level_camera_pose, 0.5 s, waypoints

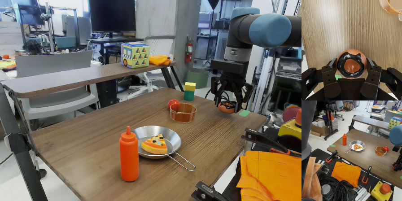R 272 263 643, 0 100 -1, -72 0 69, 56. Camera 302, 2 37 93, 100 -4 0
R568566411500600499428500569056

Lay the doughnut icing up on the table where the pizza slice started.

R569569411500600500428500569016
